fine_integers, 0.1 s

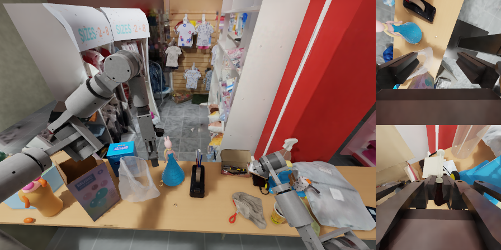R 658 -419 68, 49 -41 -77, -58 -81 7, 11. L 506 127 369, -7 -6 -100, -96 -27 9, 73. Base. Camera 101 1 814, 81 0 -58, 0 -100 0
65767,-41861,6765,26047,-7936,9115,1142,50645,12714,36924,24328,-18353,-297,7284,0,0,0

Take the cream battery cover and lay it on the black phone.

65887,-42095,5802,26047,-7936,9115,0,50654,12716,36930,24322,-18377,-269,7364,-2,1,2
